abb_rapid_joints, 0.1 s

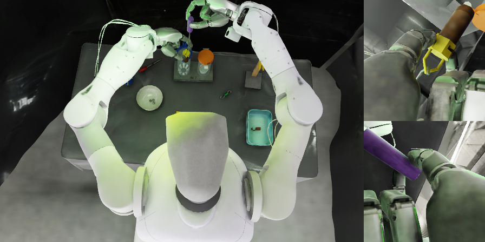R joints 99 -24 8 52 -37 35 16, 551 36 500, -43 86 -27, -90 -44 1, 16, tips -44 -82 196, -43 -106 196, -25 -78 96, -5 -81 91, 14 -87 81. L joints 86 -36 11 67 -81 30 16, 555 43 287, -22 -57 -79, 93 -37 0, 24, tips -45 78 195, -46 112 196, -26 76 99, -5 79 94, 13 84 83. Camera -35 50 1285, 29 0 -96, 4 -100 1
T_ROB_R: MoveAbsJ [98.9,-23.6,8.5,52.2,-37.2,35.4,15.9], vmax, fine, tool0;
T_ROB_R: g_MoveTo 16.0;
T_ROB_R: Set_thumb [-43.8,-81.9,196.1];
T_ROB_R: Set_index [-42.7,-105.8,196.0];
T_ROB_R: Set_middle [-24.8,-77.8,96.4];
T_ROB_R: Set_ring [-4.7,-80.5,90.6];
T_ROB_R: Set_little [13.6,-87.0,81.5];
T_ROB_L: MoveAbsJ [86.0,-35.7,10.8,67.1,-81.1,30.4,16.3], vmax, fine, tool0;
T_ROB_L: g_MoveTo 24.4;
T_ROB_L: Set_thumb [-45.1,78.4,194.9];
T_ROB_L: Set_index [-45.5,112.3,195.7];
T_ROB_L: Set_middle [-26.3,76.4,98.7];
T_ROB_L: Set_ring [-5.2,79.0,93.8];
T_ROB_L: Set_little [13.3,84.5,83.3];

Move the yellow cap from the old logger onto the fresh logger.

T_ROB_R: MoveAbsJ [98.1,-23.9,8.2,52.7,-37.7,34.7,16.7], vmax, fine, tool0;
T_ROB_R: g_MoveTo 0.0;
T_ROB_R: Set_thumb [-44.0,-81.5,196.3];
T_ROB_R: Set_index [-42.7,-105.9,196.0];
T_ROB_L: MoveAbsJ [86.0,-35.7,10.8,67.2,-81.1,30.4,16.2], vmax, fine, tool0;
T_ROB_L: g_MoveTo 0.0;
